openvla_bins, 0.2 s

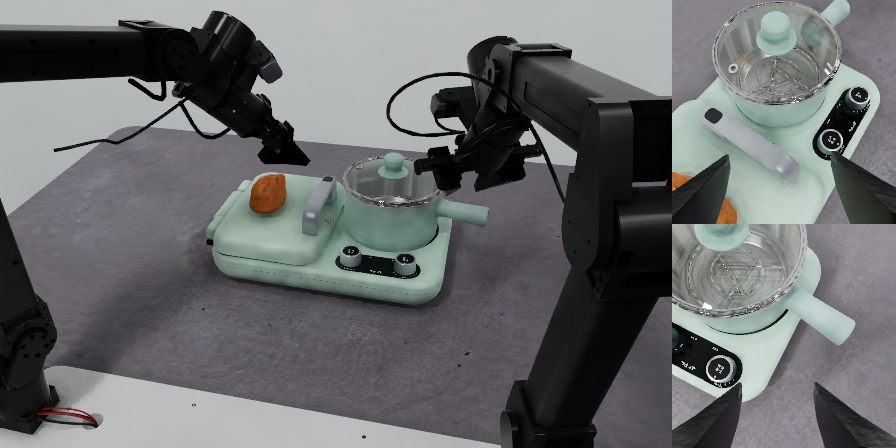R 175 -50 838, -10 43 90, 97 -14 18, 44. L -61 -107 883, 66 43 62, 39 51 -77, 62. Camera 615, 0 -84 -54

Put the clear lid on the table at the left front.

155 128 128 122 120 122 129 167 123 137 125 112 119 180
